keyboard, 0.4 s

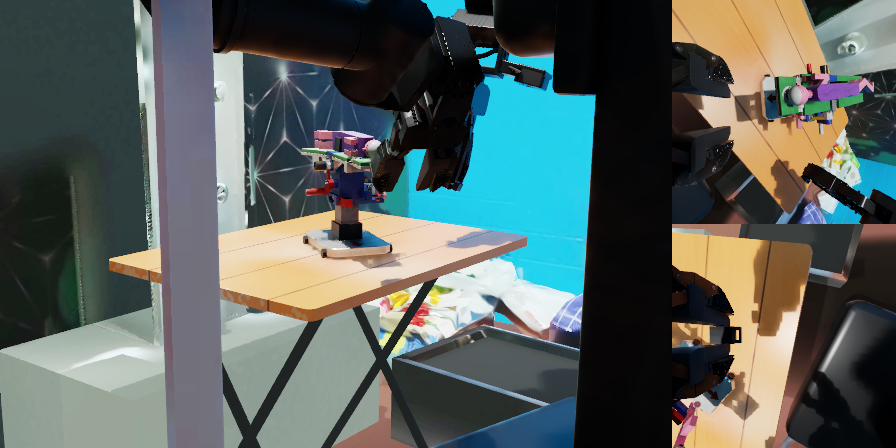R 187 203 1392, -18 98 -10, -44 -17 -88, 21. L 97 178 1174, -15 71 69, 98 0 22, 35. Camera 311, 0 20 98, 100 0 0

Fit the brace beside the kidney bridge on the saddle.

R> a20 r20 s2 i2 q7 j13 x21 L> a1 r2 w1
